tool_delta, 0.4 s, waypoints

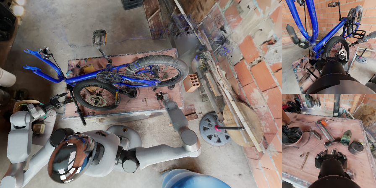R 158 1233 374, -21 75 62, 95 0 33, 29. L -537 934 262, 65 42 63, 70 0 -72, 49. Camera 1269, -1 96 28, 100 1 0

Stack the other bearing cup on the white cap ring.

R512473508493498508484 L500500500500500500501
